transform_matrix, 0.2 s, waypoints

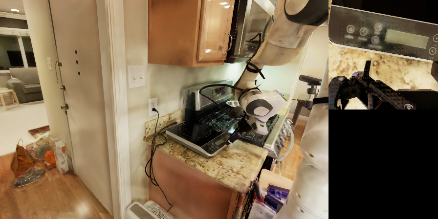R 311 -325 89, 51 -4 -86, -1 -100 3, 87. Camera 134 526 533, 56 -76 -33, -80 -60 3
matrix: 0.863 -0.012 0.506 0.311 0.007 -0.999 -0.036 -0.325 0.506 0.034 -0.862 0.089; gripper: 0.087

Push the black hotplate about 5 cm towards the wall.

matrix: 0.856 -0.162 0.492 0.288 -0.142 -0.987 -0.078 -0.331 0.498 -0.004 -0.867 0.076; gripper: 0.088
